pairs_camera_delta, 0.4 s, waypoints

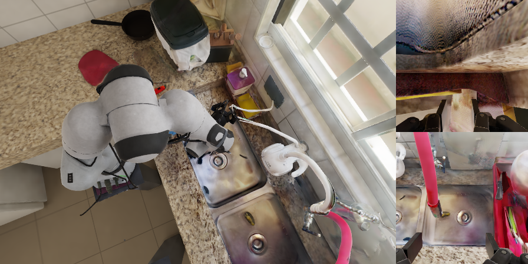R 185 451 472, 45 6 89, 39 88 -25, 88. L 169 -138 1009, 55 -65 52, -80 -58 13, 37. Camera 978, 0 -30 -95

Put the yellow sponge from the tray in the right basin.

L: position x=+16 y=-4 z=+12 rotation rx=-0.3 ry=-0.1 rz=+0.8 grip=+1
